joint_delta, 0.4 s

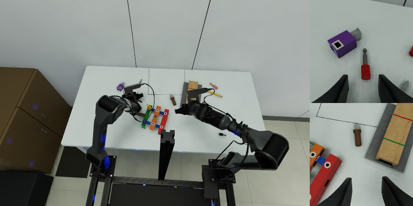R joints 48 74 -49 -32 41 54, 273 -123 191, 55 14 -82, 24 -97 0, 37. L joints -28 121 -52 -70 -45 30, 437 226 38, 77 31 -56, 36 -93 -2, 37. Camera -179 21 1016, 49 3 -87, 4 -100 -1

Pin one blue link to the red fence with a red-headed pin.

R500500500500500500501 L524534468531518482501
